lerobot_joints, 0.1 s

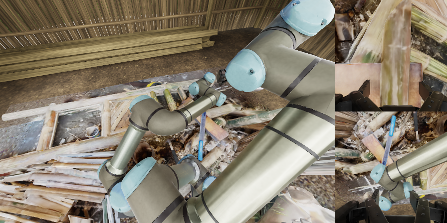R joints 37 -123 82 -68 -67 -49, 336 -268 685, 48 1 -88, 0 100 1, 58. L joints 40 -45 57 -96 -72 1, 653 -213 228, 17 29 -94, 75 58 31, 86. Camera -83 -4 1030, 63 -1 -77, -5 -100 -2
{"right_j1.pos": 36.6, "right_j2.pos": -122.6, "right_j3.pos": 82.0, "right_j4.pos": -67.8, "right_j5.pos": -67.1, "right_j6.pos": -49.1, "right_grip.pos": 66, "left_j1.pos": 40.4, "left_j2.pos": -45.2, "left_j3.pos": 57.3, "left_j4.pos": -95.8, "left_j5.pos": -71.9, "left_j6.pos": 1.3, "left_grip.pos": 99}

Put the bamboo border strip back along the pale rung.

{"right_j1.pos": 36.6, "right_j2.pos": -122.6, "right_j3.pos": 82.0, "right_j4.pos": -67.8, "right_j5.pos": -67.1, "right_j6.pos": -49.1, "right_grip.pos": 66, "left_j1.pos": 40.4, "left_j2.pos": -45.2, "left_j3.pos": 57.3, "left_j4.pos": -95.7, "left_j5.pos": -71.9, "left_j6.pos": 1.3, "left_grip.pos": 51}
